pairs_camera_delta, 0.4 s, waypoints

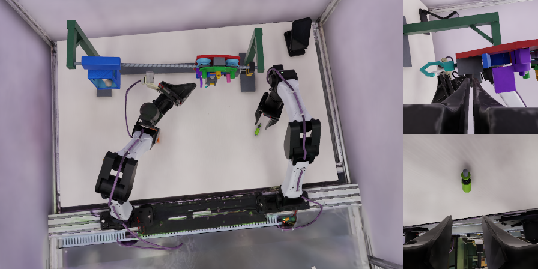R 237 -45 1356, -16 48 86, 90 43 -8, 39. L -36 -174 1221, 63 -77 9, 4 -8 -100, 3. Camera 1391, 1 -19 -98

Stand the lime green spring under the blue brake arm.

R: position x=-2 y=+6 z=+0 rotation rx=-1.6 ry=-1.1 rz=-0.9 grip=-1 | L: position x=+0 y=+0 z=+0 rotation rx=+0.3 ry=+0.2 rz=-0.1
